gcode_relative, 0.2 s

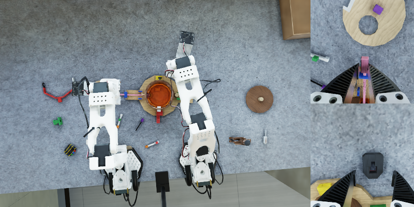R 246 -86 24, 0 -2 -100, -22 -97 2, 39. L 211 109 41, -3 -2 -100, 99 -11 -2, 8. Camera 156 -9 696, 1 1 -100, -10 -100 -1

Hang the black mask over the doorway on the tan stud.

T1 G91 G1 X0.0 Y0.0 Z0.0 A0.0 B0.0 C0.0 S40.0
T2 G91 G1 X-4.0 Y-10.0 Z1.4 A0.2 B-0.1 C-0.1 S0.0
